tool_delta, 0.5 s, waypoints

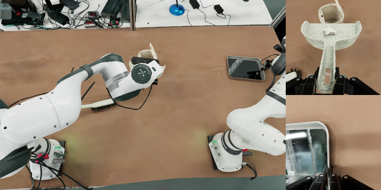R 912 1113 748, -38 93 4, 92 38 -9, 6. L 16 822 469, 5 90 44, 99 0 -12, 28. Camera 1133, 1 90 43, 100 -1 0

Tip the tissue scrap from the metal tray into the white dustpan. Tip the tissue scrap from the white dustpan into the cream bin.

R500500496500500501510 L534499506499493500472
